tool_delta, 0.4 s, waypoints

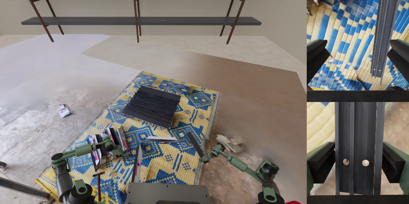R 494 1355 519, 8 96 25, 93 -16 32, 55. L -295 1236 495, 19 98 -1, 98 -19 -4, 74. Camera 1418, -1 72 70, 100 1 0

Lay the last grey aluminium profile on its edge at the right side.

R492480485496502507460 L504501500499500500501
